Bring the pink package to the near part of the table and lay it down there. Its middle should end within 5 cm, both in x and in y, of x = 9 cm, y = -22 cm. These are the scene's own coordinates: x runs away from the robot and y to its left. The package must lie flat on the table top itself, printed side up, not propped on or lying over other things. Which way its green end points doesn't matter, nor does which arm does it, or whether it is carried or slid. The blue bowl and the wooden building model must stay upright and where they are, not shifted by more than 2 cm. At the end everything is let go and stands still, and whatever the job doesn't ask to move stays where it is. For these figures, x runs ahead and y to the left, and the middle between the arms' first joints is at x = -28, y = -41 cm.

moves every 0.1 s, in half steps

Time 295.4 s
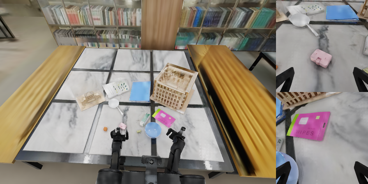C547 R574769386504561579584541464099e559782283 L460768392505536593600498495099e444780276

R497504516502494496494 L492498500
R490506531504486494494 L484498501
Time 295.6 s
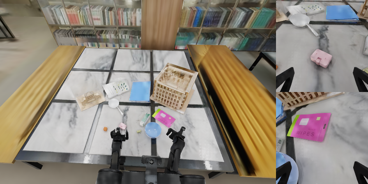C547 R574769387503560580585540467095e560782284 L460768392506536593600498495099e443780276

R485516553501478490482e569494526 L468494502
R484516571503472486486e588490544 L460492500
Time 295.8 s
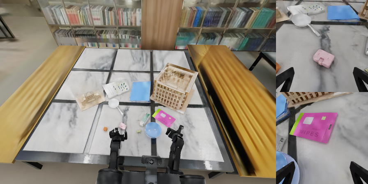C547 R572770392498558581589538474082e565781286 L457768392506536593600497495099e441780276

R493512554501478486493 L470494500
R489518551499480490486 L470492500
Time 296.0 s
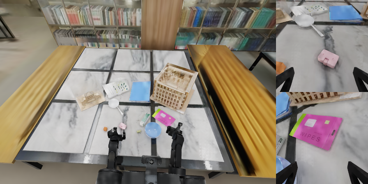C547 R571771397495558582592535481075e571780289 L454767392505536593600497495099e439779276

R477518563503474488486 L468492500
R493514552501482488494 L468492500
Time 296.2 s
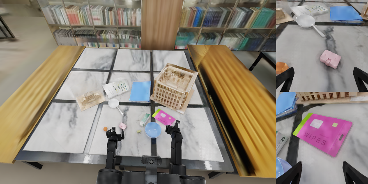C547 R569772403491556582594531489064e574779293 L451766392505536593600498495099e437779276

R495516552501482490487 L470494498
R483520561503474488487 L470494498
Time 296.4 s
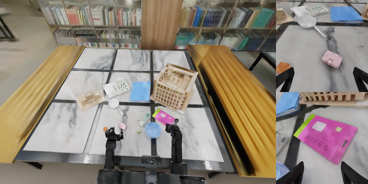C547 R568773408487555583596528496054e577778296 L449766392506536593600497495099e435778275

R493518550499482488493 L468494498
R495514552501482488486 L468496498
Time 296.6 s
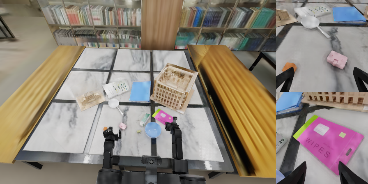C547 R567774413484554583597524503046e580776301 L446765391505536593600498495099e433777275

R485518561503474488486 L468496498
R495520550499482490493 L468498498
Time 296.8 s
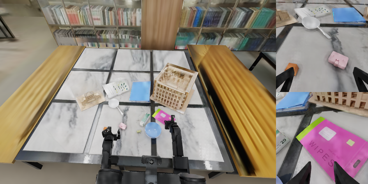C547 R565776419479553582597521511035e583774305 L443764391506535593600498495099e431777275

R501518552499484488495 L466498500
R487522559501474486495 L468500498
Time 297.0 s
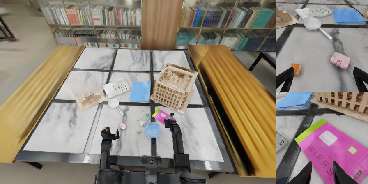C547 R563777423475553581597517519032e586771309 L441763391506535593600497494099e429776275

R495520550499482490500 L466500500
R505516552499484490500 L466504500
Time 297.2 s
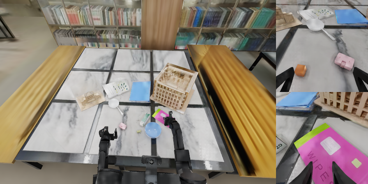C547 R562777429471552580596513526030e588768315 L438762391506535594600498495099e427775274

R493524552501478488500 L468506500
R500522548497484488500 L466508500
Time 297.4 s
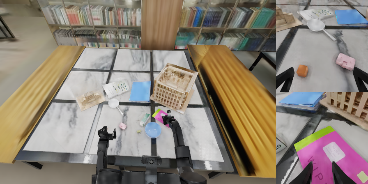C547 R560779434467552579594510533030e590764320 L435761391506534594600498495099e425774274

R506516540497488488500 L470510500
R504518534499488490500 L478510499
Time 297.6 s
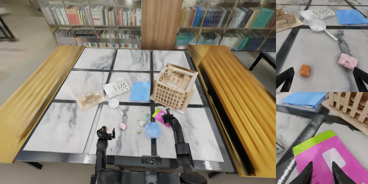C547 R559780437464552578592508538030e591761324 L433761391506535594600498494099e424774274

R508520532497490490500 L474510499
R509514528499492490500 L478508499
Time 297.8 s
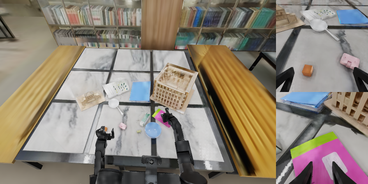C547 R558781440462552577591505541030e591758327 L431761391506535594600498495099e423773274

R511510521500494492500 L482510499
R513510513498494494500 L486510499
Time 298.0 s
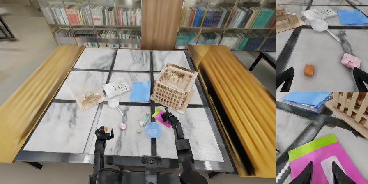C547 R557781442461552576590504543030e591756330 L431761391506535594600498495099e422773274

R513508513498496494500 L486510499
R515506515500496492500 L486510501
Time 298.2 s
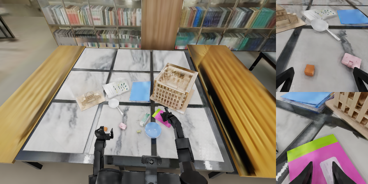C547 R557782443460553575589503545030e592755331 L430760391506535594600498495099e422773274

R511504515500494492500 L484510501
R511504517500496494500 L486510501
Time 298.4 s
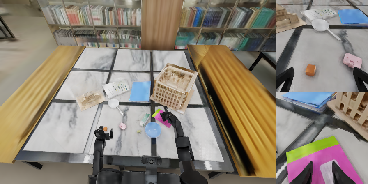C547 R557782444459553575588502547030e592753333 L429761391506535593600498495099e421772273

R515504513 L488510499
R514504505 L492510500
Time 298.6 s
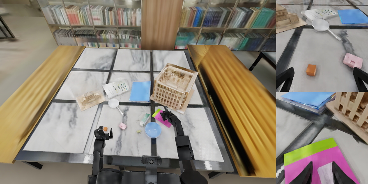C547 R557782445459553575588502547030e592752334 L429760391506535593600498495099e421772273

R510504501 L494510500
R510502501 L494510500
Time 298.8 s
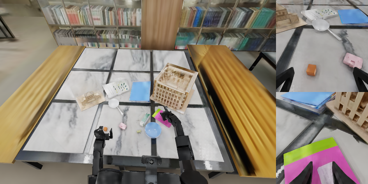C547 R557782445459553575588502547030e592752334 L429761391505535593600498495099e421772273

R510502501 L494508500
R510502501 L496506500
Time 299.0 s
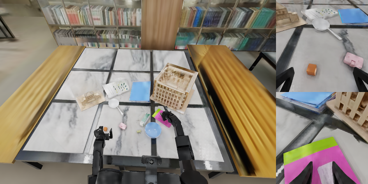C547 R557783445459553574588502547030e592752334 L428761391505536593600498495099e421772273

R510500501 L496504500
R508498502
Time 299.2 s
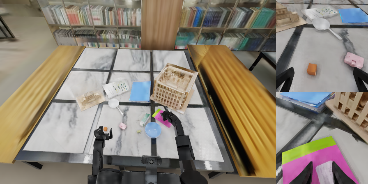C547 R558783446460553574588501547030e592752334 L428761391505536593600498495099e421772273

R504498500
hold
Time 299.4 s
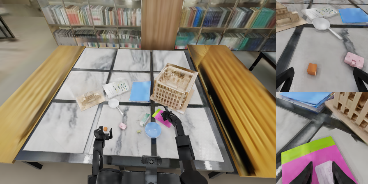C547 R558783446460553574588501547030e592751334 L428762391505536593600498495099e421772273

hold
R504512502
R508522504
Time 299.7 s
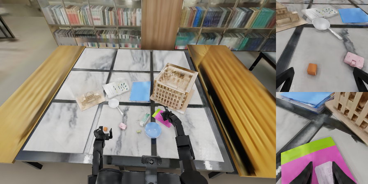C547 R558783446460553575588500547030e593751335 L428762391505536593600498495099e421772273

R514534501
R516536501
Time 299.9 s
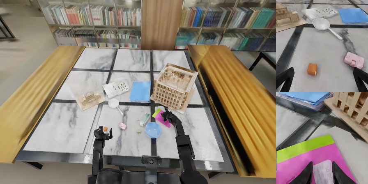C547 R559786446460553575588500548030e593750335 L428762391505536593600498495099e421772273

R510534499
R504532500
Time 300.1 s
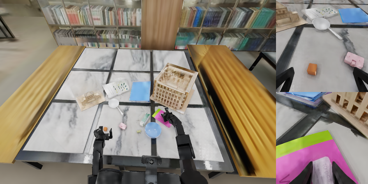C547 R561789446460553575588500547030e593750336 L428762391505536593600498495099e421772273

R502528494
R501526490
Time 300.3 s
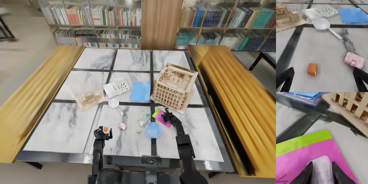C547 R561790447460552575588500547030e593749336 L428762391505536593600498495099e421772273

R503532484
R505536480
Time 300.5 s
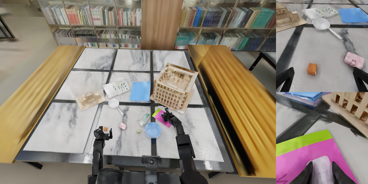C547 R561790447460552576588500547030e593749336 L428762391505536593600498495099e421772273

R511532475
R516536467
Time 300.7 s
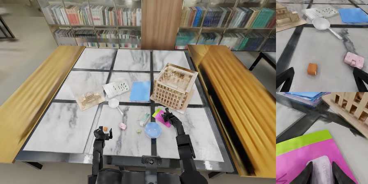C547 R562790446460551576588499548030e594750335 L428762391505536593600498495099e421772273

R522534455
R525534445494500500500
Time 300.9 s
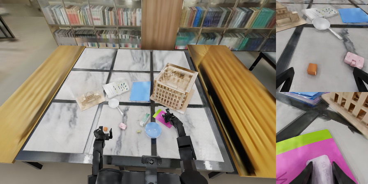C547 R563790444460551576588498548030e595751333 L428762391505536593600498495099e421772273

R531536436
R533536434494500500500
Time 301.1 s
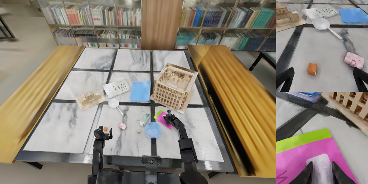C547 R566790440460551576588498548030e598754328 L428762391505536593600498495099e421772273

R533536432494500500500
R533534432494502500500
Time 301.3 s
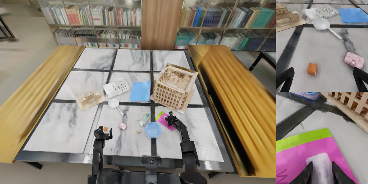C547 R570790436460551576588498548030e601756324 L428762391505536593600498495099e421772273

R533534432494502500500
R528534430494500500500
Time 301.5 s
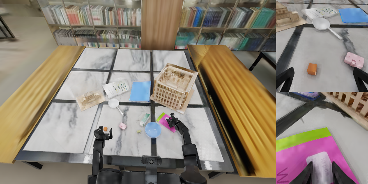C547 R573790431460551576588498548030e603758319 L428762391505536593600498495099e421772273

R528536430492500500500
R528534428492500500500
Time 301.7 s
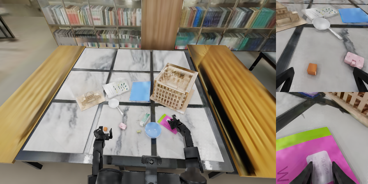C547 R575790427460551576588498548030e605760314 L428762391505536593600498495099e421772273

R526534429492498500500
R526534427494498500500
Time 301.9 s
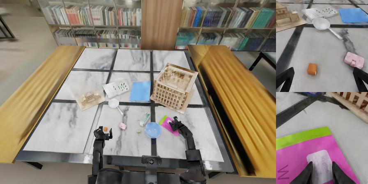C547 R578790422459551576587498549030e608761310 L428762391505536593600498495099e421772273

R524536427494498500500
R520536425492496500500
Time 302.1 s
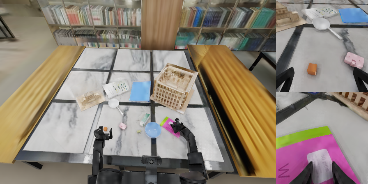C547 R580790417458550576587497550030e610761305 L428762391505536593600498495099e421772273

R518536425492496500500
R516534423492496500500
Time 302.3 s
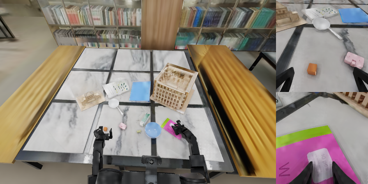C547 R582790412457550575586497551030e612762300 L428762391505536593600498495099e421772273

R510536421490496501500
R506534422492494500500
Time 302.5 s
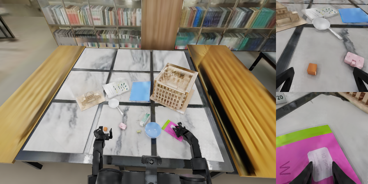C547 R583790407456550574585498552030e614762296 L428762391505536593600498495099e421772273

R500534420492494500500
R498534420492494500500
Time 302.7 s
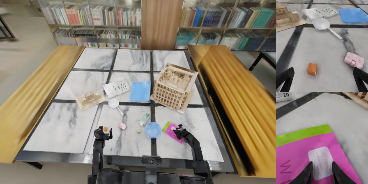C547 R584790402455550574584497554030e616762291 L428762391505536593600498495099e421772273

R490532420492494500500
R486532423490494501500
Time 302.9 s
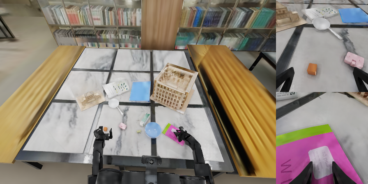C547 R583790397453550573583497555030e617762286 L428762391505536593600498495099e421772273

R480530421490492501500
R478530423492490500500
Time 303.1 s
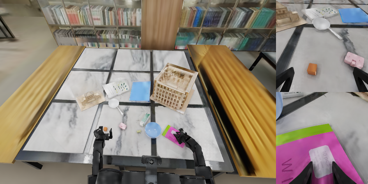C547 R582790392452551571582497558030e618762282 L428762391505536593600498495099e421772273

R476530423492490500500
R474528425492492500500
